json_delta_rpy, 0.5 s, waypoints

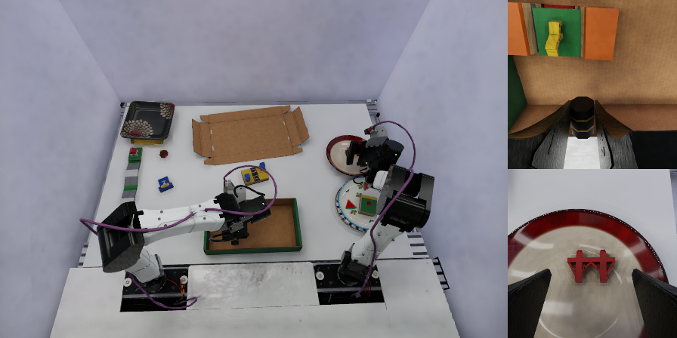R 445 -421 69, 93 9 -36, 10 -100 1, 84. L 130 52 69, 34 3 -94, 0 -100 -3, 24. Camera -158 4 953, 51 -2 -86, -3 -100 1

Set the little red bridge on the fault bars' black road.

{"right": {"position": {"x": 14.6, "y": 2.5, "z": -15.4}, "rotation": {"roll": -0.5, "pitch": -0.4, "yaw": 0.0}}, "left": {"position": {"x": 2.0, "y": -10.3, "z": -32.3}, "rotation": {"roll": -1.5, "pitch": -0.3, "yaw": 0.4}, "grip": 0.00}}
